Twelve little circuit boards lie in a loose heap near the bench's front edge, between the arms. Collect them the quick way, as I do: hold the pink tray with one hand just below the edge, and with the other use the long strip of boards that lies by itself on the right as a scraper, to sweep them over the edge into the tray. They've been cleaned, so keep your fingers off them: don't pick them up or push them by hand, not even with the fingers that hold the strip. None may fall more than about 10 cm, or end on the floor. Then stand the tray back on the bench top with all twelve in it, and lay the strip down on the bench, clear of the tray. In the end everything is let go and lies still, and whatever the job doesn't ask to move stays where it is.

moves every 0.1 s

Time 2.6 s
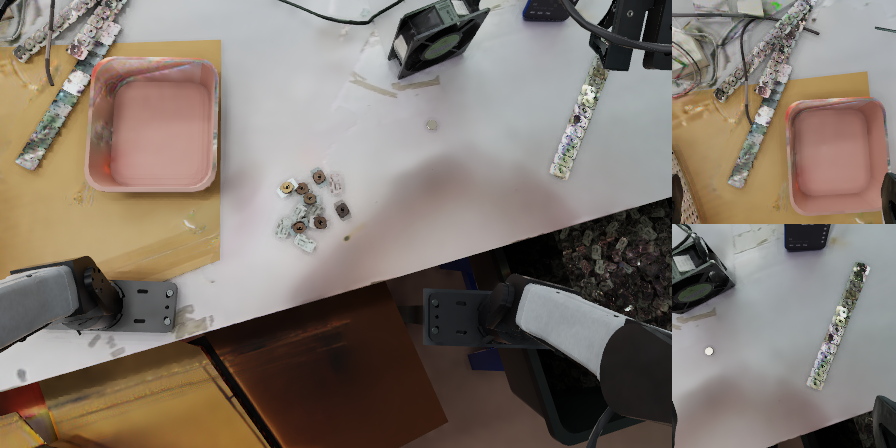C580 R586610317500590543600501498098 L426606322502588548600499497098

R502507499498501500500 L505505499498500501500
R504513497497503501500 L510510498497499501500
R508527494494505501491 L519520497494498503491
R511535493493508502491 L525528495492496504491
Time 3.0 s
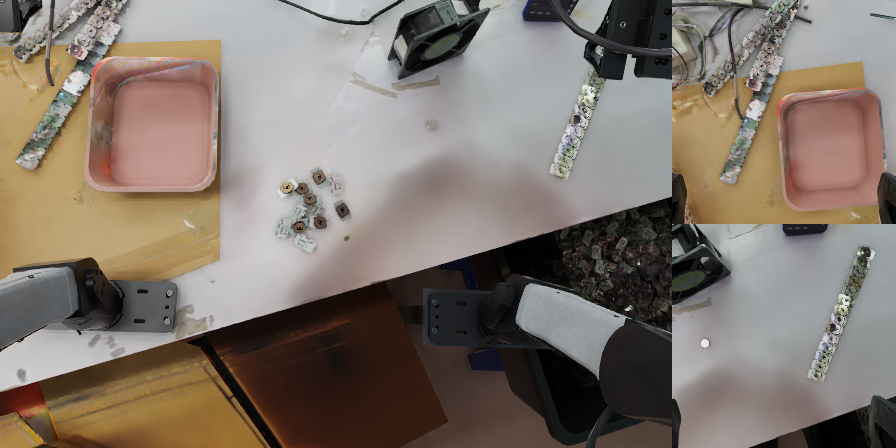C580 R587616316500593537600502496092 L431611321503590543600500494092

R512533493494509501495 L523525495493495504495
R512532494495509501492 L521524495494493505492
R513532494496510501492 L520524496494492505492
R514535493495510501500 L523528496493491506500
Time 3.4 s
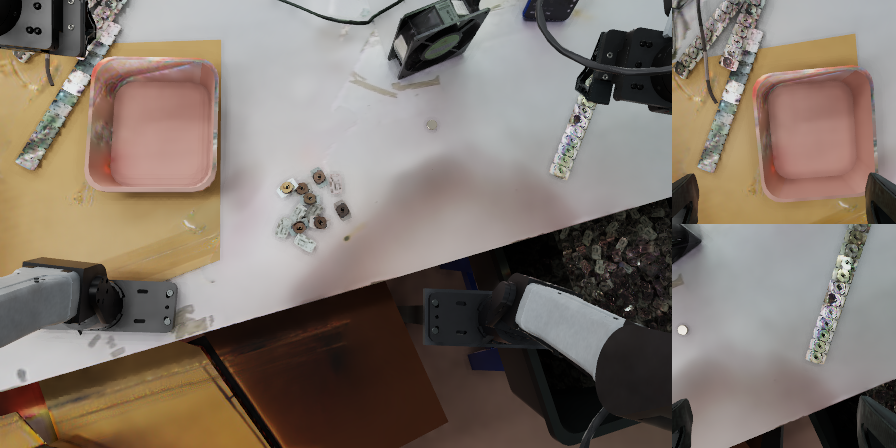C580 R590629312500596527599503487083 L441619319499594535600504494082

R515536493494511501492 L525531496492491506492
R515536494494510501492 L524533497491491506492
R515538495493510501500 L523534497491491506500
R515541495492510501492 L523533497491491506492
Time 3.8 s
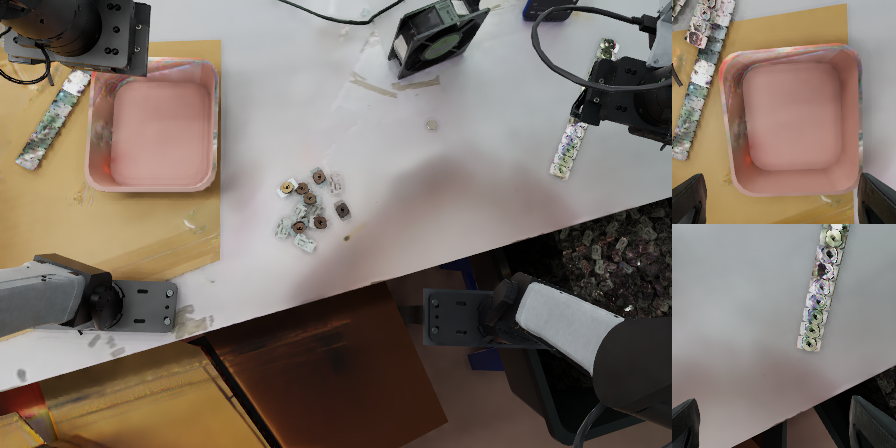C580 R594642309501598518597503478074 L452629318494597525600508496073

R515543495492511501492 L524533496491491507492
R515543494492511501500 L525533495491492507500
R514542494492510501494 L525534494491492507492
R514542494492510501494 L524534493491492507492
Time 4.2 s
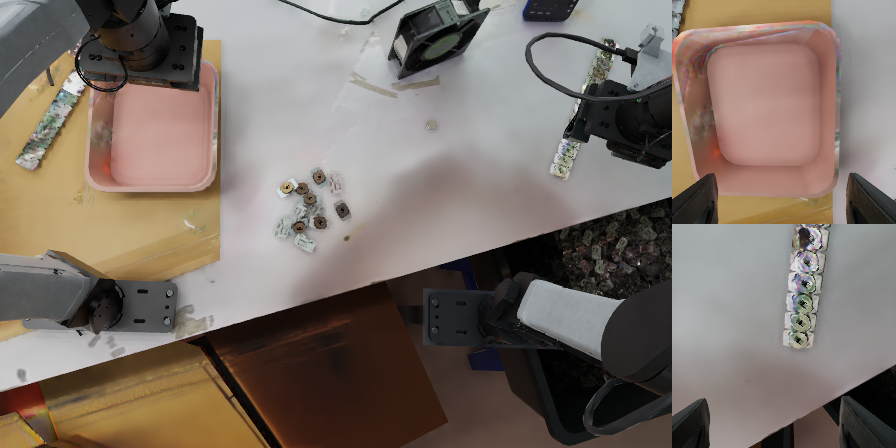C580 R597656306500600508595503468064 L462640317488598514599512498062

R513543494493509501500 L524534493491492507500
R511544495495508500500 L521536493491493507494
R508545497496506500500 L519537493491493507494
R507542500498504499500 L516535493492494506500
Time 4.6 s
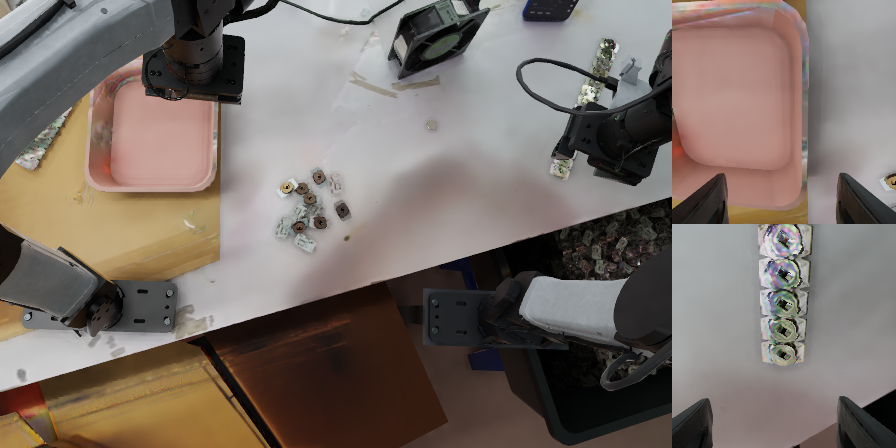C580 R600670304498600500593502462063 L471651317483598506599517500054

R506535502500503499500 L508534493493495505500
R505526503501503499500 L502531493495496504500
R504520503 L497528494496496503500
R503516502 L496523495497497502500
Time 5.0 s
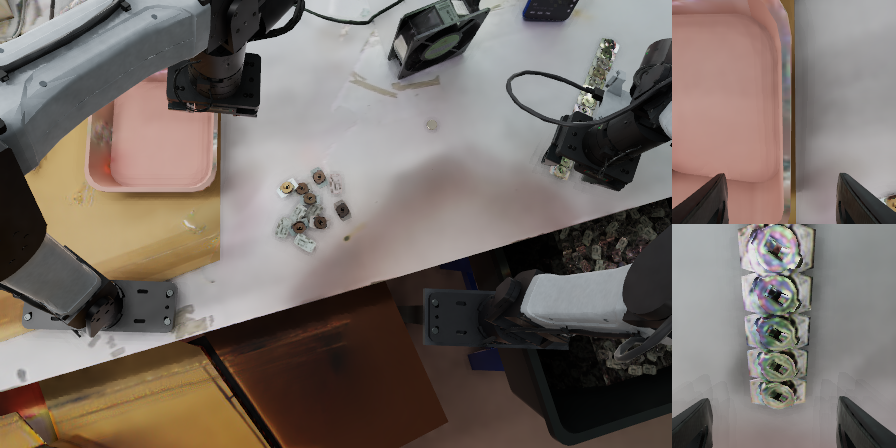C580 R601678305499600501592501461063 L473660316481598502598519502054

R502515499 L496520496497498502500
R501512497 L496516495497498502500
R501509497 L496515495497498503500
R500508496 L495514494497499503500
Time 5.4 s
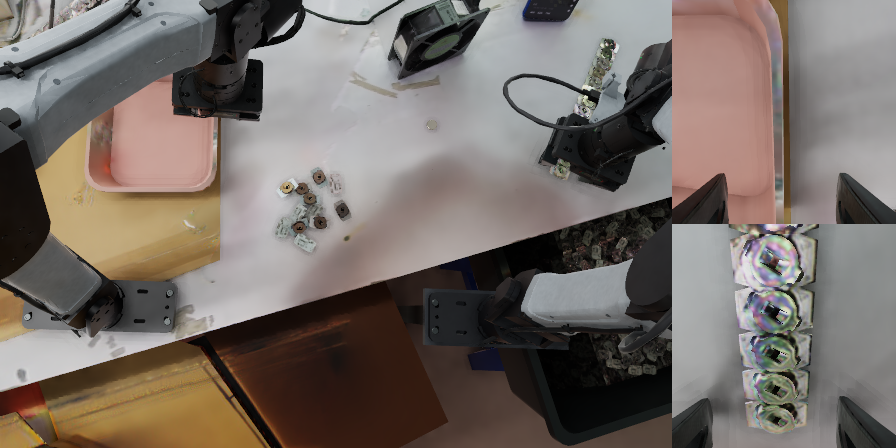C580 R601681306500600503592501461063 L474663317481598502598519502054

R500507495 L494514494497499503500
R499508494 L493514493497499503500
R499508494 L493513494497499503500
R499507494 L493510494496499503500
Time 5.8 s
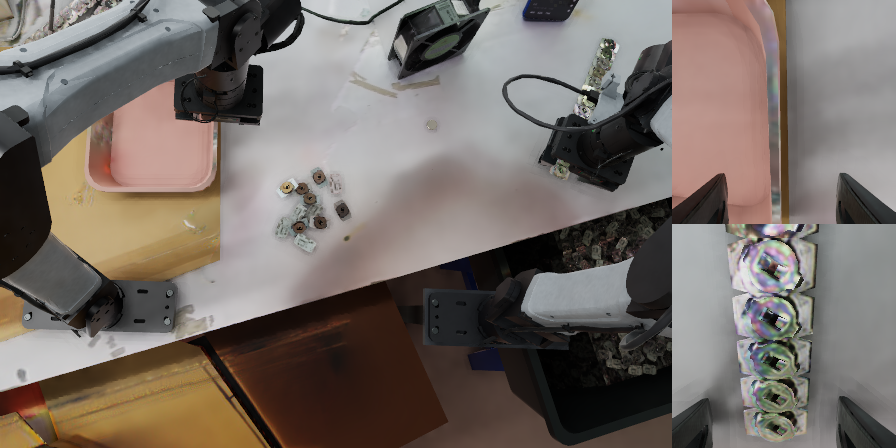C580 R601682306500600503592501461063 L473666316481598503598518502054

R499506494 L493507494496499503500
R499506494 L493506494496499503500
R499506494497501501500 L493505493496499503500
R499506494 L493505493496499503500
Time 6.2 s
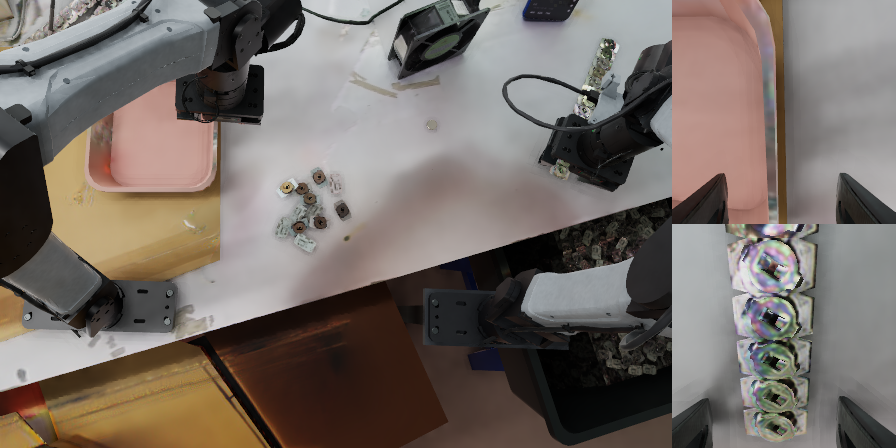C580 R601682306500600503592501461063 L474667317482598503598518502054

R499506494 L492505492496499504500
R499506494 L493504493496499504500
R499506494 L494503494497499503500
R499506494 L495501496498499502500
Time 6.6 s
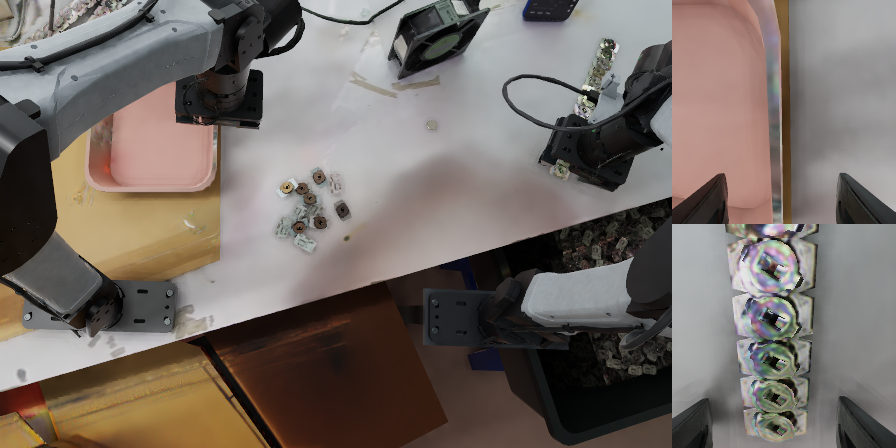C580 R601682306500600503592501461063 L473668315480598500598520502054

R499506494 L496499497
R499506494 L497499499
R499506494 L498499500
R499506494
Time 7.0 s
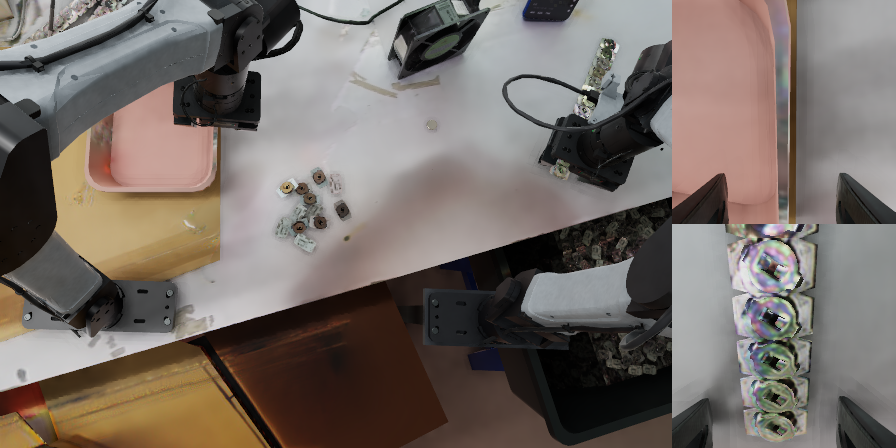C580 R601682306500600503592501461063 L472668315479598499598521502054

R499506494
R499506494
R499506494
R499506494497501501460 L498508500
R499506494497501501460 L496517500
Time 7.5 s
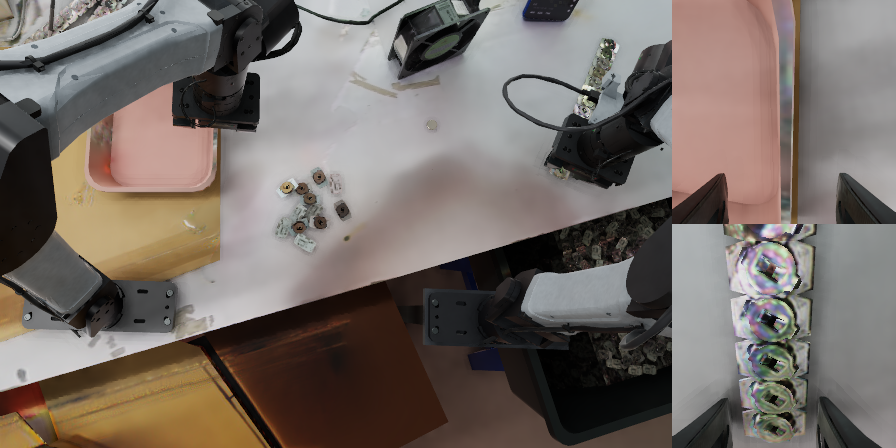C580 R601682306500600503592501461037 L471669314478598498598522503054

R498506494497501501460 L496521502501500500495
R498506493497501501470 L499520506502501499495
R498506493497501501471 L503514509503501498488
R498506494497501501471 L504510508503502498491
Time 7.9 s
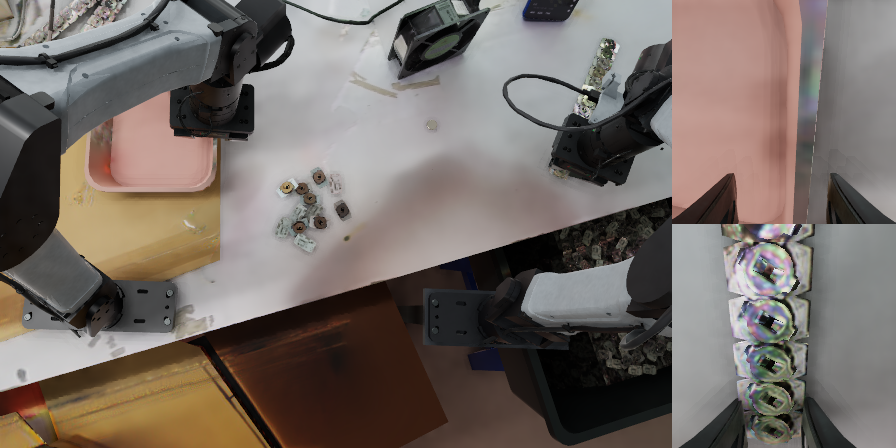C580 R601682306500600503592501460030 L469674313477597497597523504043

R498499495497501501490 L504505508503502498460
R498492497497501501490 L504503507502502499460
R498477497497497501490 L503503506502502499479
R498462498498493501490 L503502505
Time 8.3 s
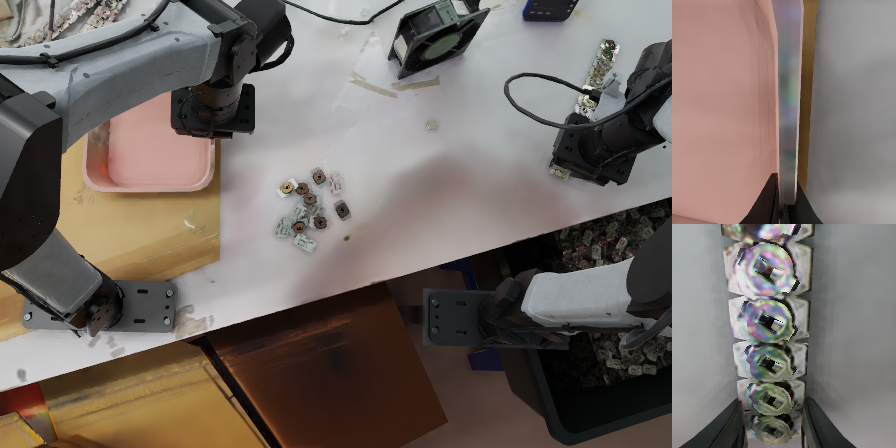C580 R601680306499600501592501460030 L469675313478598498597522504004

R499458498499491500490 L503502505
R497451496501487500490 L503502505
R496449493501484500490 L503502505
R494446490500481500490 L503502504
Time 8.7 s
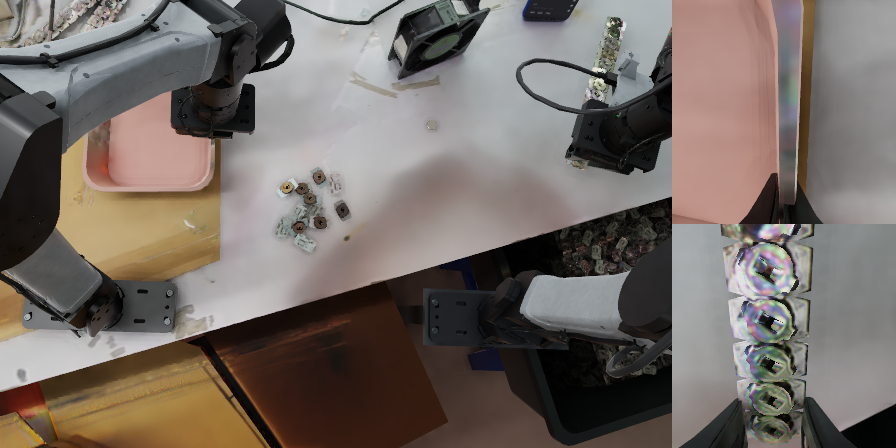C580 R601667306500600502596501471030 L469675313478598498598522503004

R495459491500485500490 L502502504
R495459489500485500490 L502497504
R494457488499484501490 L502492503
R495450489500483500490 L502488503
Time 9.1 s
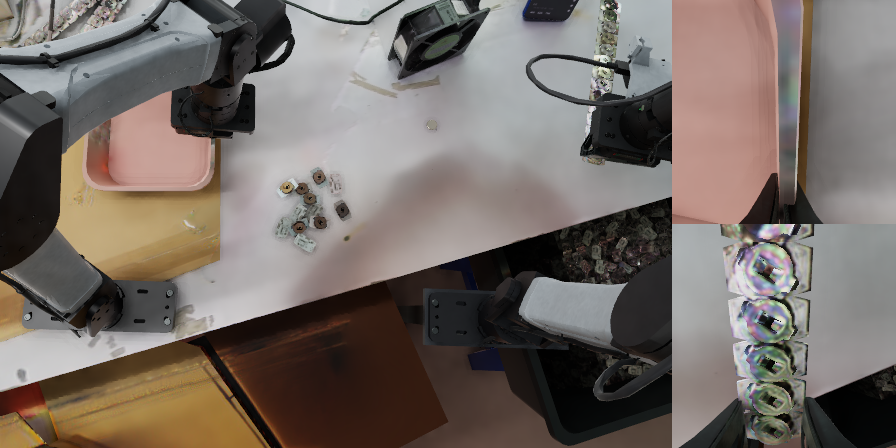C580 R601656304500600501599501484030 L470675314478598498598522502004

R495457492501486500490 L502487504
R494460490501486500490 L502472502
R493462488500486501490 L500457500
R494469490500489501490 L497457497
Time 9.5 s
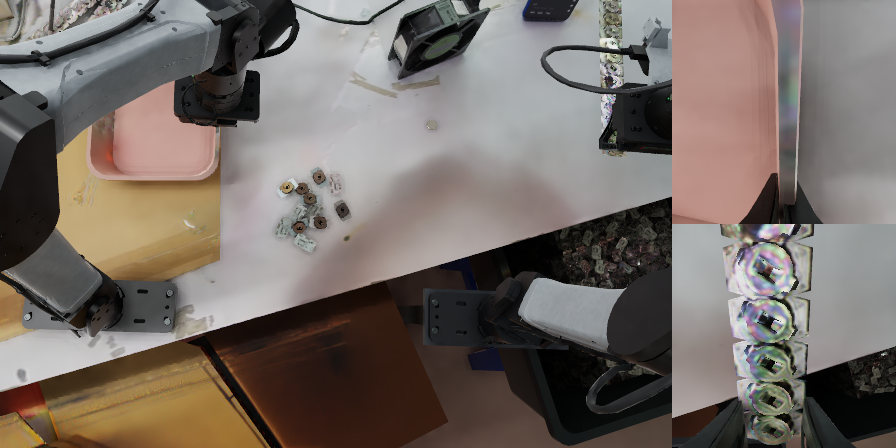C580 R601646304500600502600500496030 L472670317481598501598519503004

R495477492501492501490 L494464492
R494487493501495501490 L490472487497500503497
R495489494501497501490 L490475487497499503497
R496489496502498500490 L493475490
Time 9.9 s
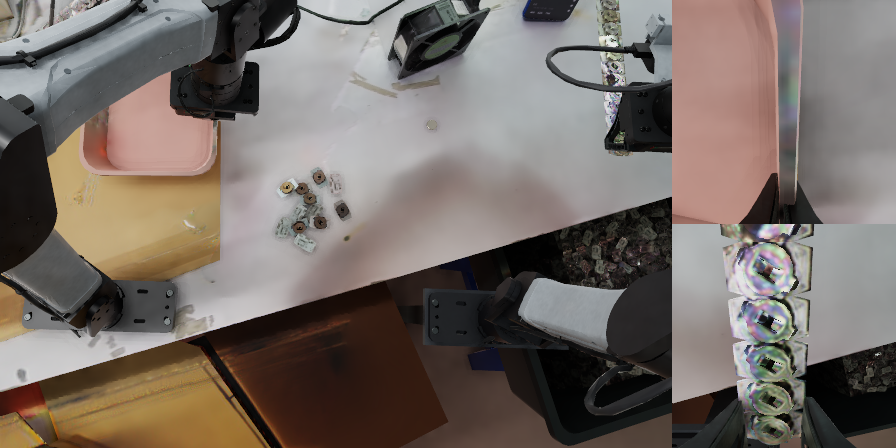C580 R600644303499600501600501501030 L472666317479598500598521502004

R497489497503498500490 L494477492
R497490499503499500490 L494479492
R498493501 L494481492
R499497501 L494481492
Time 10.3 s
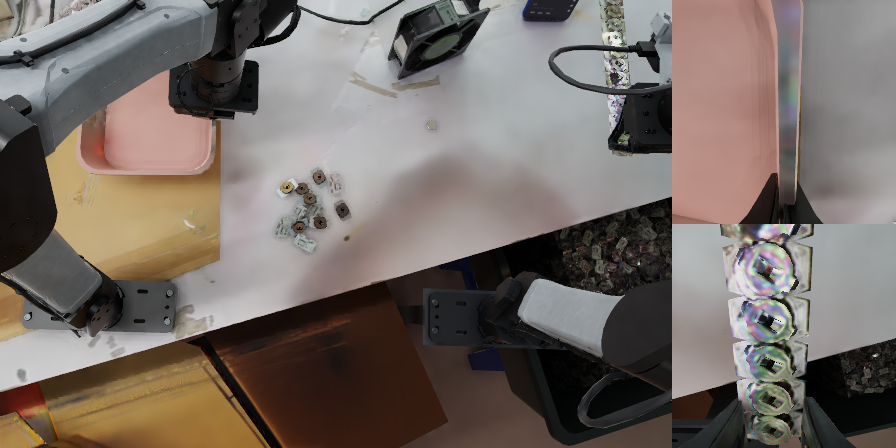C580 R600642302500600503600500502030 L471665316479598499598521502004

L495482493
L495482493
L496484494
L496490495
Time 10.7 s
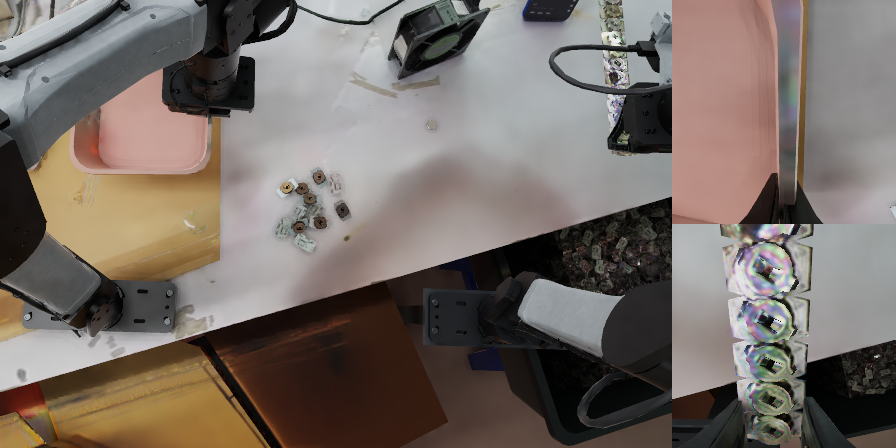C580 R600641302499600503600501502030 L471660316480598500598520503004

L497497496
L498501497
L500502498
hold
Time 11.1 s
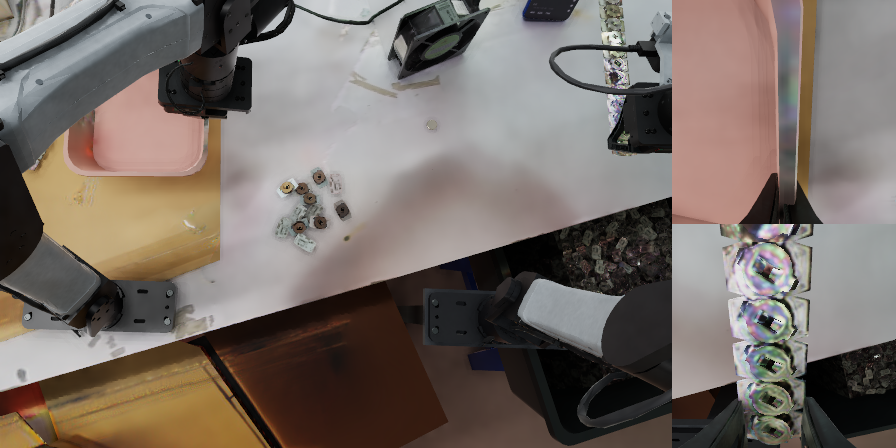C580 R600641302499600503600501502030 L470660315478598499598522503004

hold
hold
hold
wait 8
R497500500500497500490 L503502493500503500497
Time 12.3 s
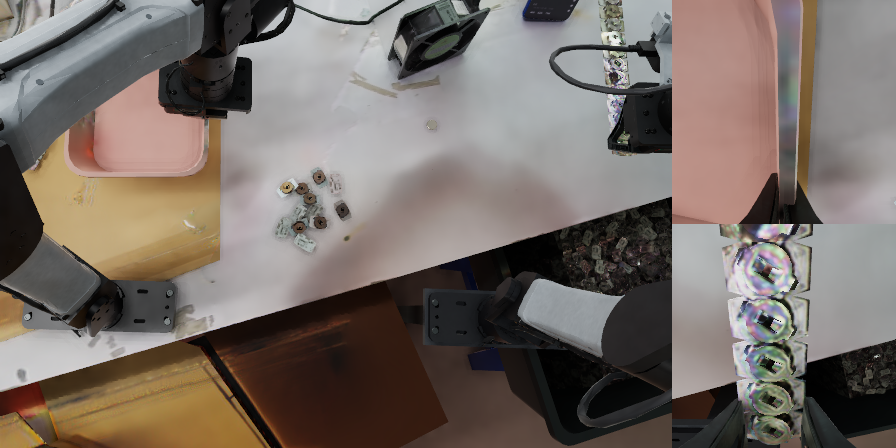C580 R600641302499600503600501502030 L470660315478598499598522503004

R493499499500495500490 L506501486500506500497
R487498498500490500490 L512500473500511500497
R482497497500487500490 L518496466501515498497
R478496496500484500490 L519493464502516497497
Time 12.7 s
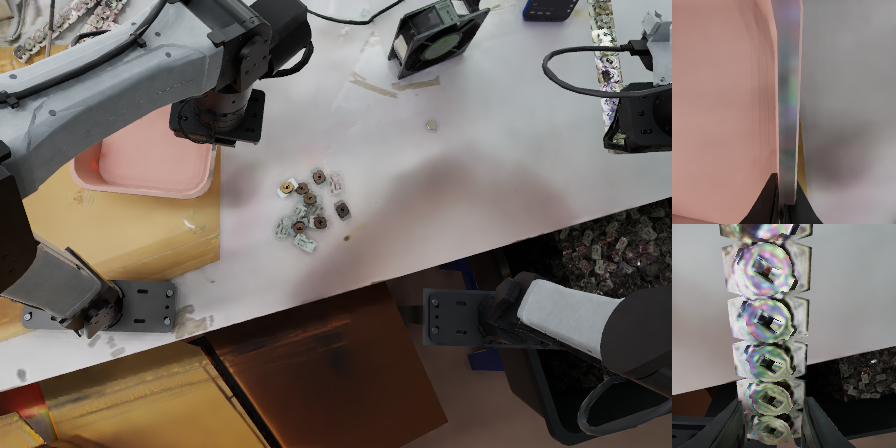C580 R597641302500600504600500509030 L474662306477597500597523491004

R477497494499483500490 L520494463502515497497
R477498493499483501490 L519496463501515498497
R476498493498483501490 L520497461501515498497
R482499494499487501490 L514497473501510498497
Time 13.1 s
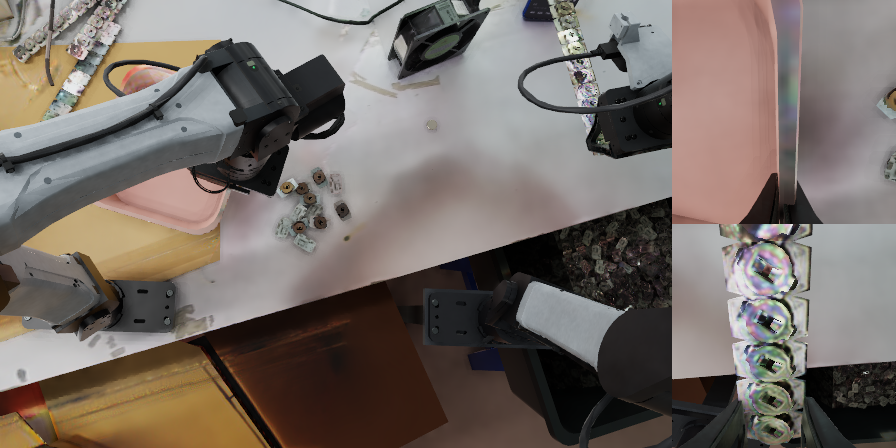C580 R591639301499600504597500525030 L480662293477597505593523472004

R481500497499486501490 L514496472501509497497
R479501498499485501490 L515496470500510497497
R474501500499483500490 L518497462500513498497
R480501499499487500490 L514497470499510498497
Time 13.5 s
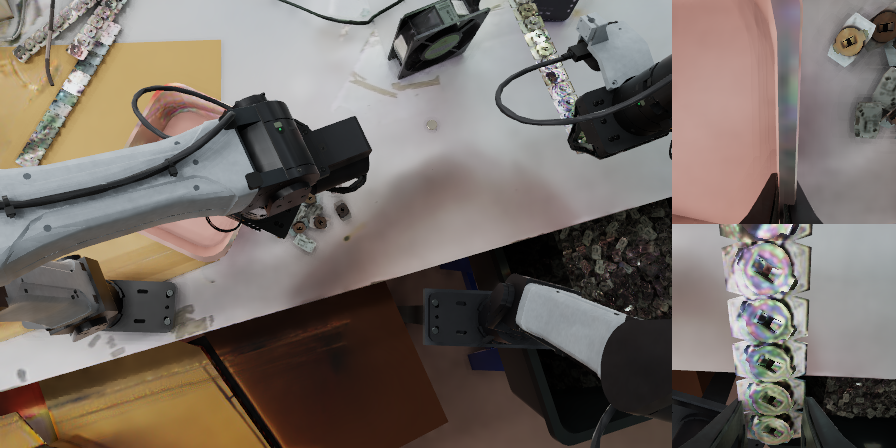C580 R585639302498600503592500538030 L486662283479597509588523459004

R480501500499487500490 L513497470499510498497
R479502501499487500490 L513497468499510498497
R474502504499484500490 L516497460499513498497
R480503503499488500490 L512497468499510498497
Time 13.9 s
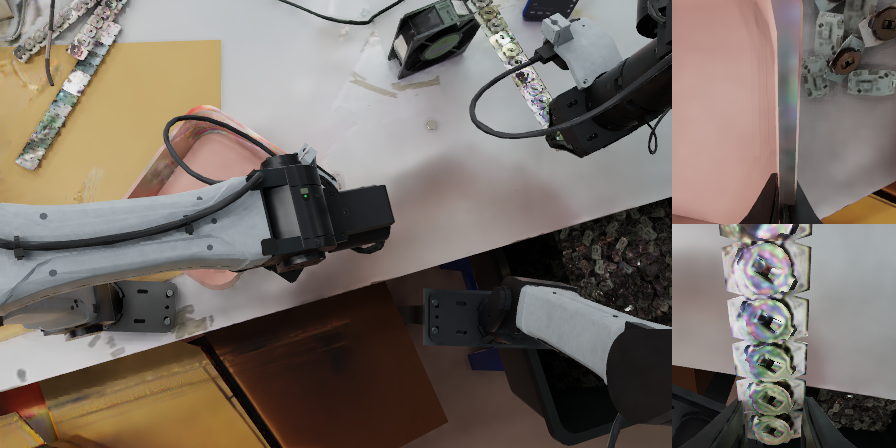C580 R578639303498600503586500550030 L491662273481597513581523446004

R481503504499488500490 L512497469498509499497
R479503506499487500490 L514498467498510499497
R475503508499484500490 L519498460498513499497
R481502507500487500490 L517498468498510499497
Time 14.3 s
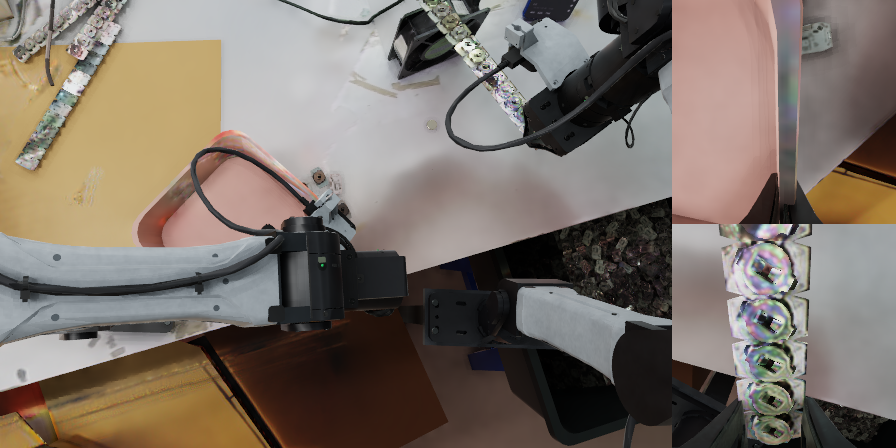C580 R571640303498600500579502561030 L495662262484597516573523435004

R481501508501487500490 L517498469498509500497
R479500510501486501490 L517498467498510500497
R474500512501484501490 L520498460498513500497
R480500511501487501490 L514498468498511500497
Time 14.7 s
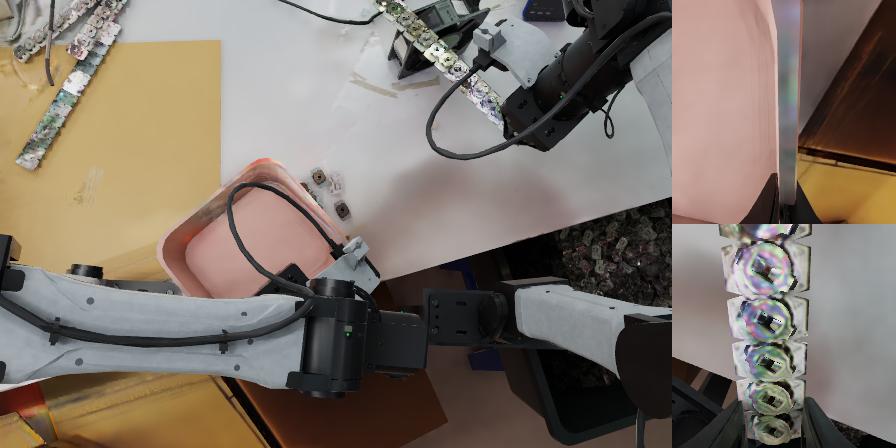C580 R565640305497600499570502571030 L501662252487597518563522426004

R479500511502487501490 L513498469498510501497
R478500511502486501490 L515498467498511501497
R473500512502484501490 L519498460498514501497
R478500511501487501490 L513499467498511502497
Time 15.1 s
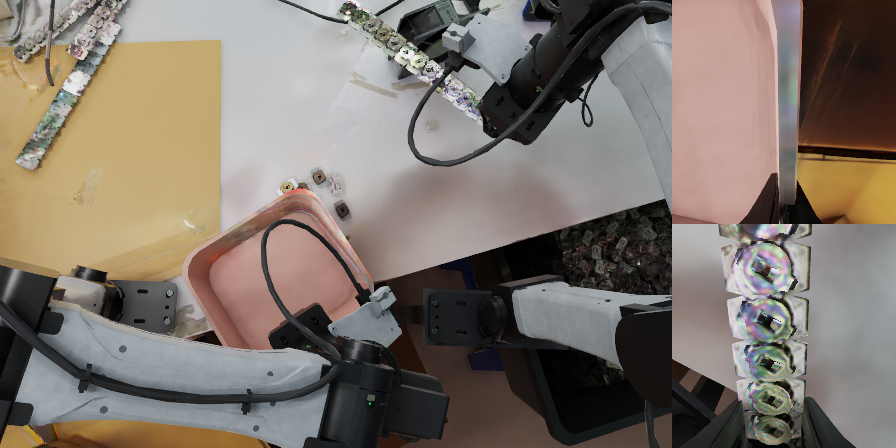C580 R559640307497600499560502580030 L506662241491598519553521418004

R478501511501487501490 L511499469498511502497
R477500511501486501490 L512498468498512503497
R472501511501484501490 L516498461498515503497
R478501509501487501490 L511499468499513503497
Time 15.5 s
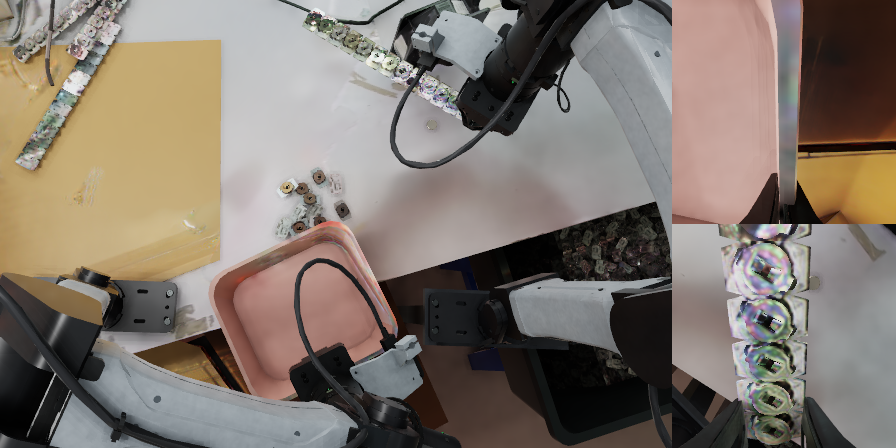C580 R553641309497600499549502587030 L512662230494598520543521412004

R478503509501487501490 L510502469499512503497
R478505509501485500490 L511505470499511504497
R474507511501483500490 L517507464499512503497
R480506509501486501490 L512506473499510503497
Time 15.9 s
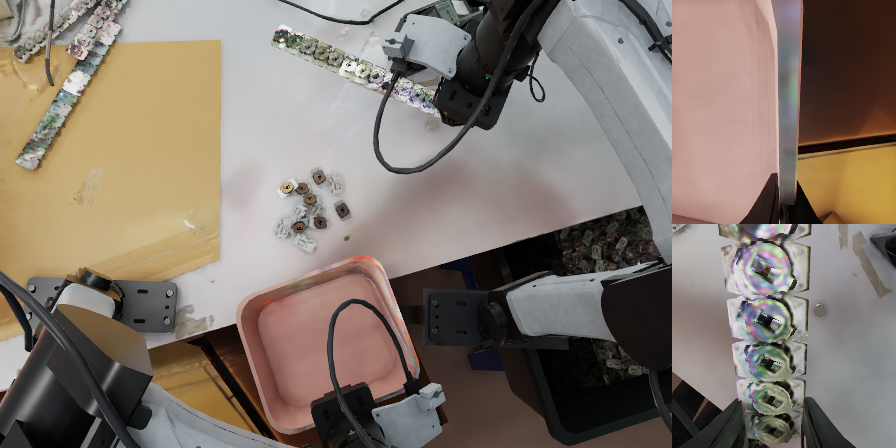C580 R547642311498600498537503593030 L518664220495598520534521408004

R483514508502486501490 L510512475500507503497
R484521508502485500490 L512517477500504503497
R482529506501482500490 L517522474499503503497
R482539506500480499490 L513532479499502502497
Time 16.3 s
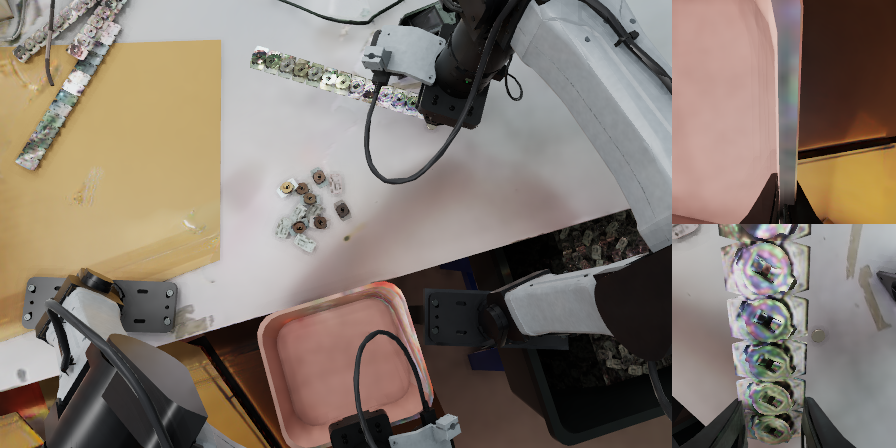C580 R543648312497600498524502597030 L522670214494598521529522407004

R483544507500479499490 L508537483
R484541507501481499490 L506534488
R484542508501480499490 L504539492
R483542509502479499490 L502545495
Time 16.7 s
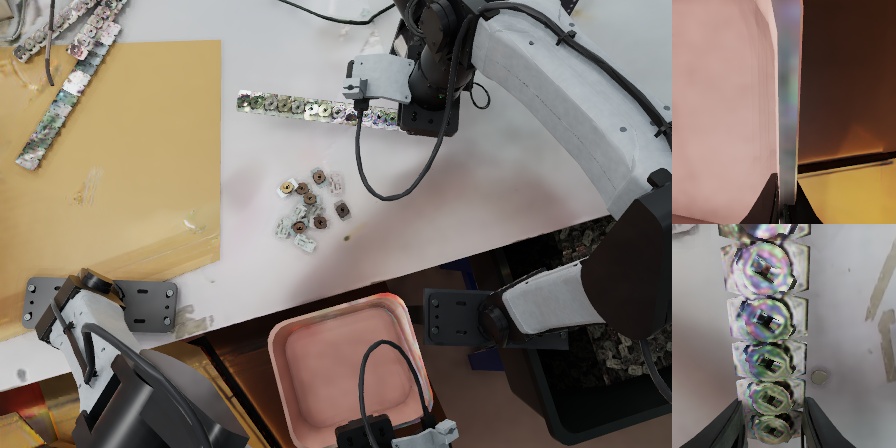C580 R538660313498600497507503600030 L524681211495597522528522407004

R485539508502481499490 L501542496
R487540506502483499490 L501536502
R490536506502485499490 L502528506
R492533505502487499490 L502522508
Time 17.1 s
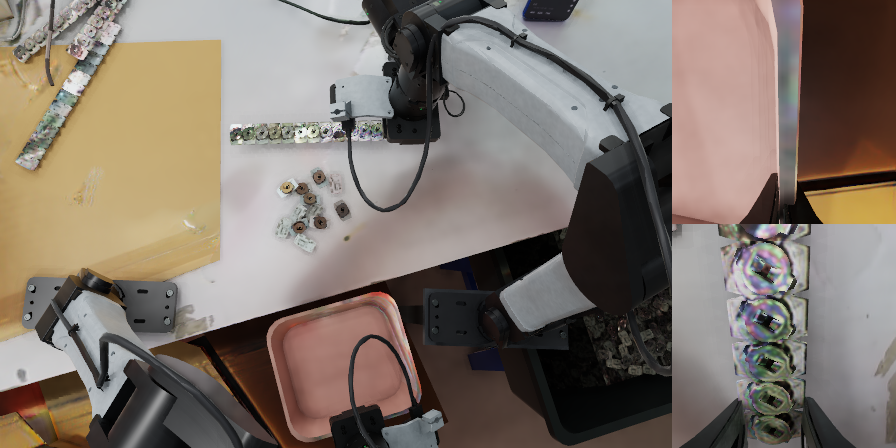C580 R535671314499600497492503600030 L522691212494597522528523407004

R494528503502490499490 L503515512
R495523502501493499490 L504509515
R497519501501495499490 L503506516
R498517500500497499490 L502502514
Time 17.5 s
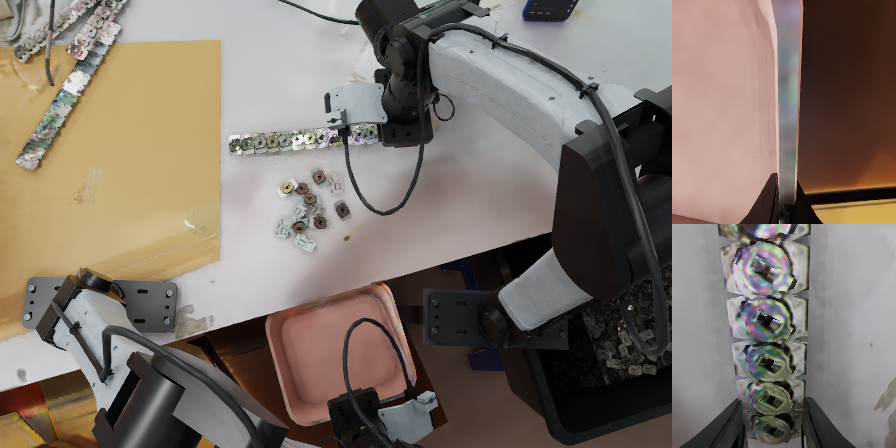C580 R534676316498600499487501599030 L522695217493597522529523407004

R499516497500497498490 L503498510
R499514496499497498490 L504495507
R500514496499497498490 L505493507
R500513496499498498490 L505492508
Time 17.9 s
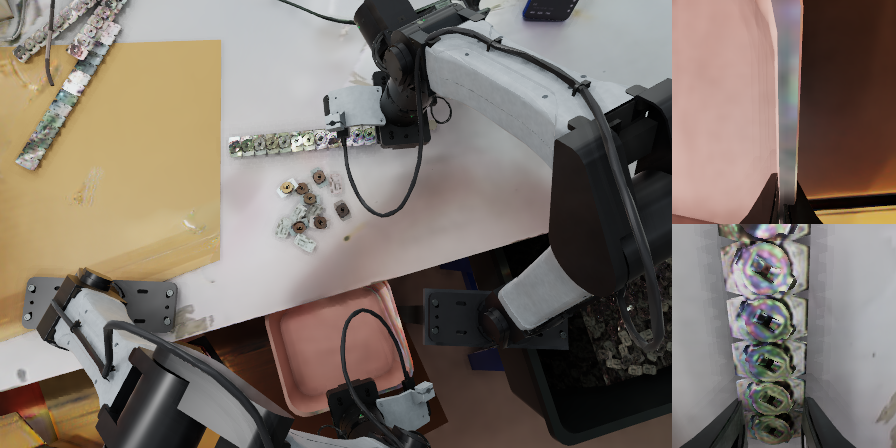C580 R534678316498600499487500599030 L521697220492597522528523407004

R500514495499498498490 L505491509
R500512495499498498490 L505490507
R500511495498498498490 L506490503498501498497
R500509495498498498490 L506490501498502498497
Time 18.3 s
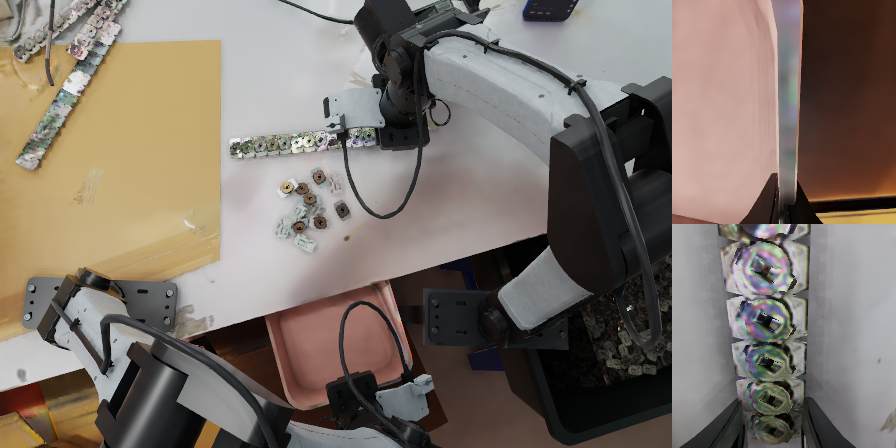C580 R534680316498600500487500599030 L521697222492597522528523407004

R501508495498498498490 L506490500498502498497
R500507495499498498490 L506490500
R500507495499498498490 L506490500
R501506495499498498490 L505491500
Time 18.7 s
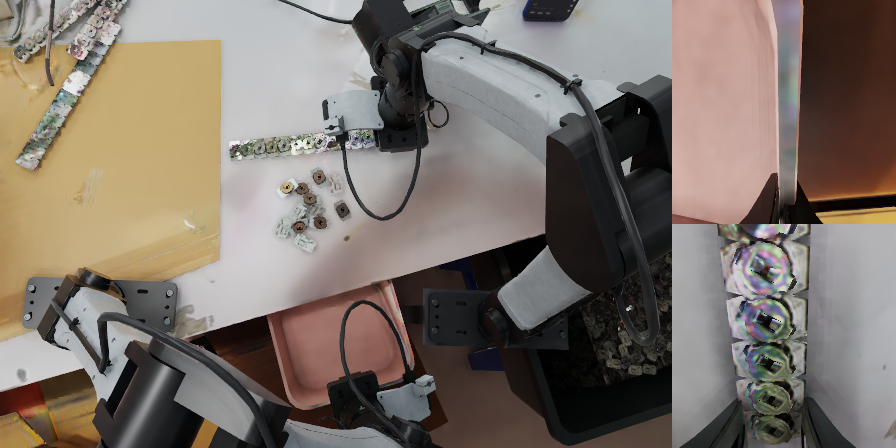C580 R533681316498600500486500599030 L522696222493598521527522406004

R501505497 L504493500
R502504497 L502497500
R502503497
R502502497
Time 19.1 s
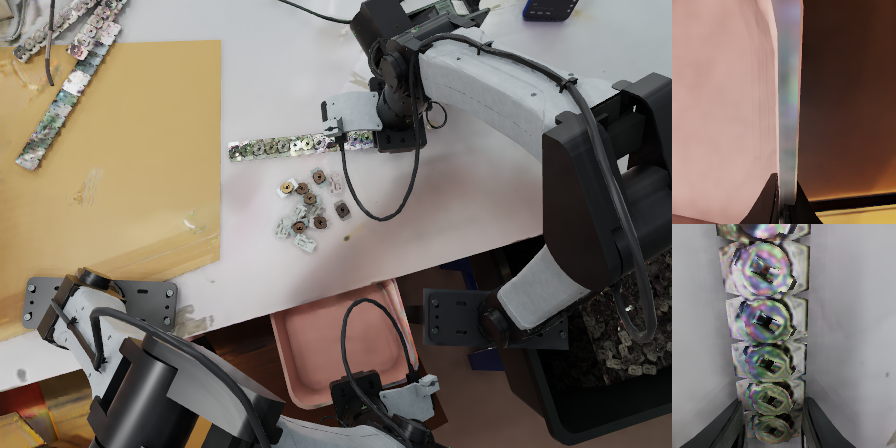C580 R533681316498600500486500599030 L523695222494598520527521406004

R503501497
R503501497
R502501497
R503499494
R503496492
R504494483
R506492474498500498490
R507493466
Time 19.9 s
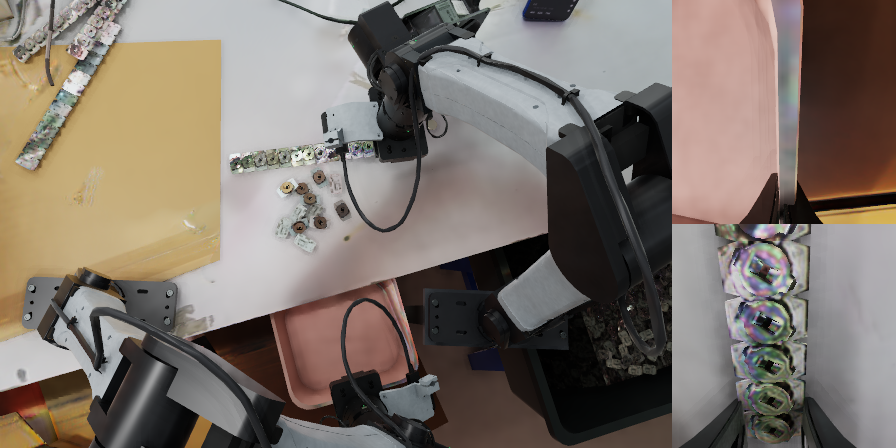C580 R534681311500600499483501599030 L523695222494598520527521406004

R507493465
R507493465
R506493466500503500490
R505494467501504500490
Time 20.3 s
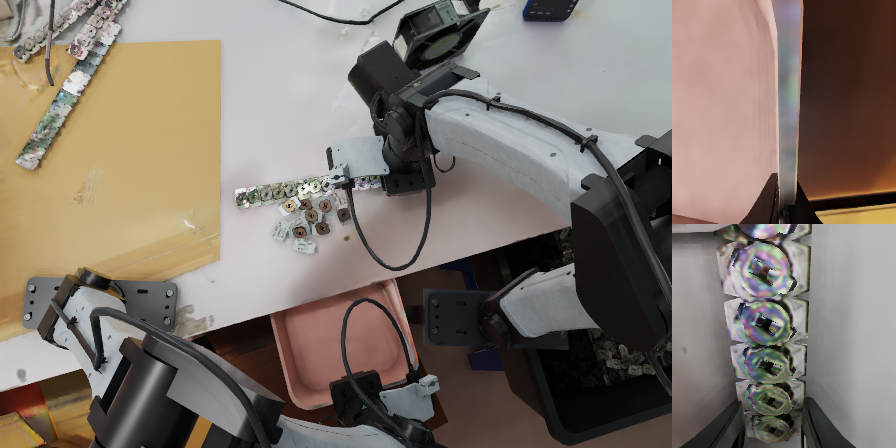C580 R536681299503600498481503598030 L523695222494598520527521406004

R503494469501504501490
R503494469501505501490
R503494469501505501490
R503494469501505501490
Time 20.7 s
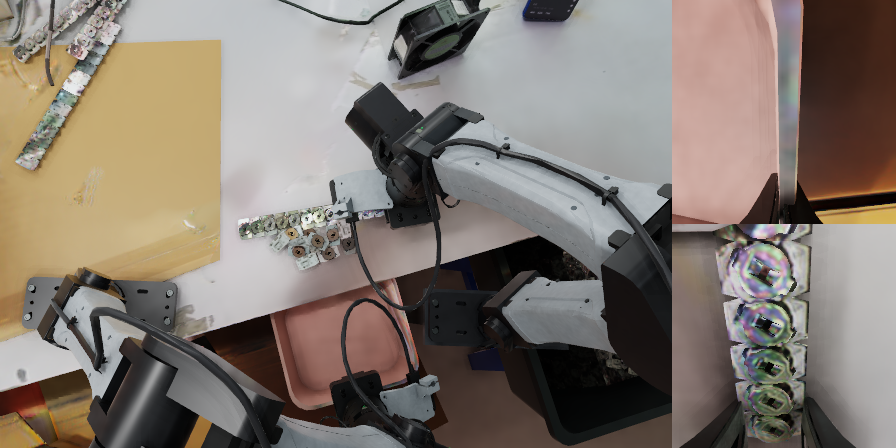C580 R538681289504600498480502598030 L523695222494598520527521406004

R504495468501505501490
R504495469501505501490
R504495470501505501490
R503495472501503501490
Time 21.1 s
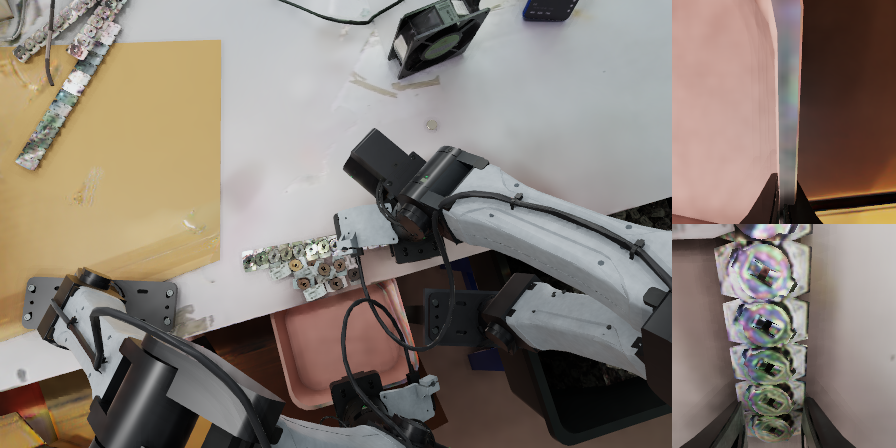C580 R540681278505600499479502598030 L523695222494598520527521406004

R503495474501501501490
R502495476501498501490
R502496477500495501490
R502496480500495501490
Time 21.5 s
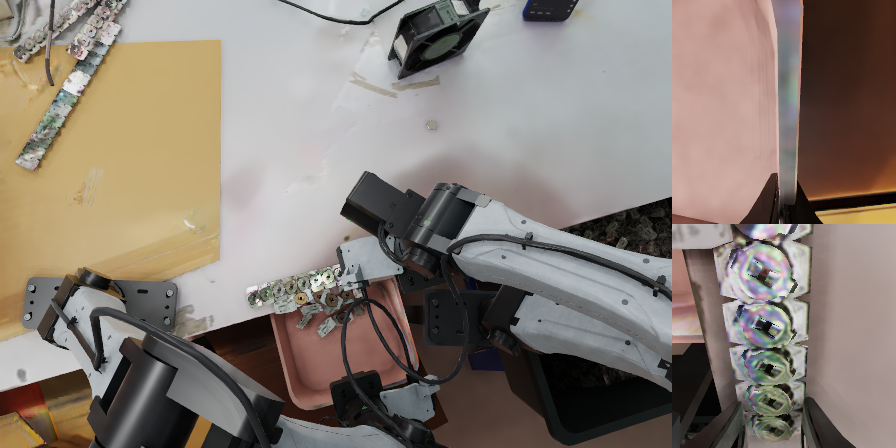C580 R541681270507600500471502596030 L523695222494598520527521406004

R501496483501495501490
R501496488
R500496492500500501490
R500494497500502502490
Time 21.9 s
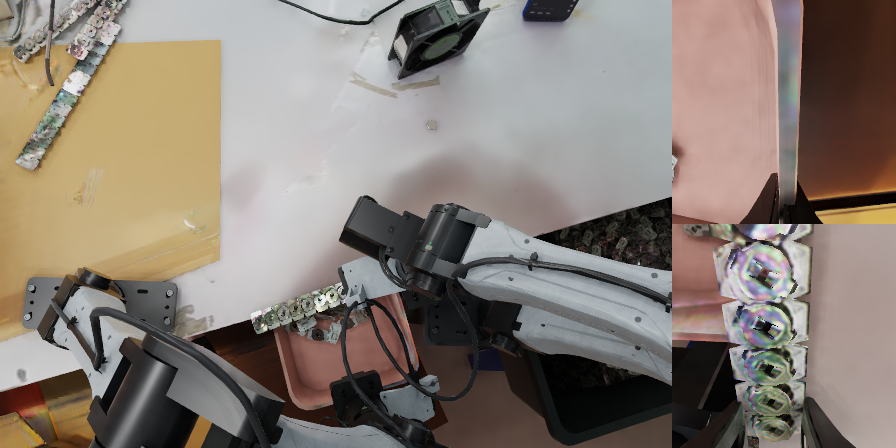C580 R542681266507600501465502594030 L523695222494598520527521406004

R499492498500503502490
R499484504500503502490
R498478509500503502490
R496477518501502503490
